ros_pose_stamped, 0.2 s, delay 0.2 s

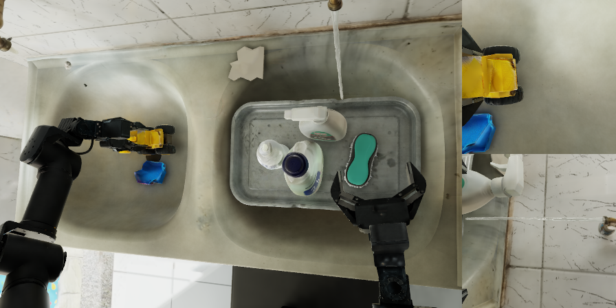R 361 -225 374, 96 15 -24, 15 -99 0, 107. L 440 402 122, 1 -36 -93, -100 1 -1, 42. Camera 307 -202 1077, 9 32 -94, 4 -95 -32
right_pose: {position: {x: 0.3611, y: -0.2254, z: 0.3738}, orientation: {x: -0.785, y: -0.061, z: -0.615, w: 0.048}}
right_gripper: {position: 0.1066}
left_pose: {position: {x: 0.4403, y: 0.4015, z: 0.1218}, orientation: {x: 0.690, y: -0.700, z: 0.133, w: 0.126}}
left_gripper: {position: 0.0424}

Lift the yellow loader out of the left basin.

left_pose: {position: {x: 0.4415, y: 0.4003, z: 0.1521}, orientation: {x: 0.688, y: -0.702, z: 0.135, w: 0.125}}
left_gripper: {position: 0.0000}
